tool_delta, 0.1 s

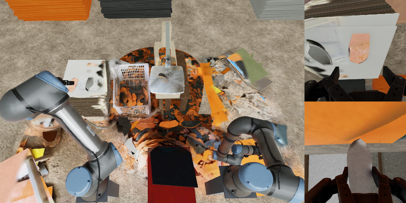R 896 1497 370, 95 33 2, -1 -3 100, 52. L -641 1062 768, 5 81 59, -100 0 9, 88. Camera 1073, -2 87 49, 100 2 0

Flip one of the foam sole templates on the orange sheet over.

R519499483500504500460 L509499511500493500500
